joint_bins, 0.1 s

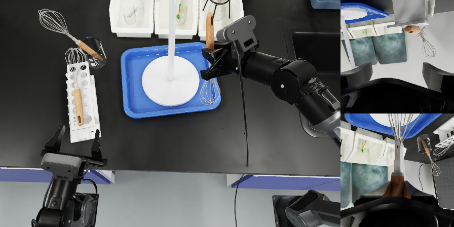R joints 34 85 -81 13 34 -8, 346 -41 303, 66 56 -50, -61 79 8, 21. L joints -3 1 0 -3 12 9, 183 297 160, 99 -10 -4, 10 99 12, 86. Camera -39 55 807, 40 0 -92, 1 -100 1

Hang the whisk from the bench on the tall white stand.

129 130 126 126 128 131 0 128 128 128 128 128 128 255
